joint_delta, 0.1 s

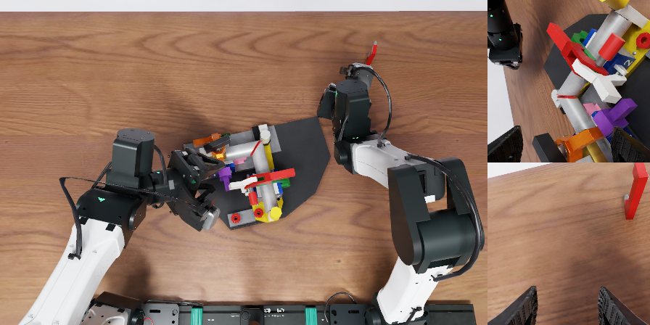R joints 10 113 56 24 13 19, 505 -200 71, 84 -8 -54, -19 -97 -15, 41. L joints -12 68 42 -24 41 106, 263 79 172, 33 -74 -59, -56 35 -75, 59. Camera 41 24 908, 32 0 -95, 0 -100 0

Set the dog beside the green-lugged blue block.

R467536516558511432499 L500500500500500500501
